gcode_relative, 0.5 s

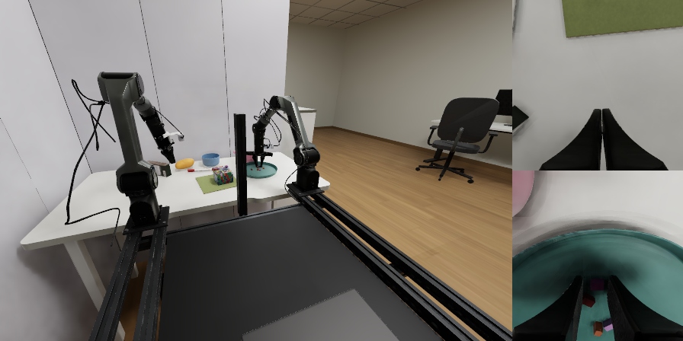R 391 -255 16, -3 -1 -100, -59 -81 3, 22. L 313 219 135, 0 -25 -97, -100 -6 2, 0. Camera -613 165 442, 85 -34 -39, -37 -93 0

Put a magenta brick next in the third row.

T1 G91 G1 X0.1 Y-0.1 Z2.3 A-0.1 B0.5 C0.1 S6.6
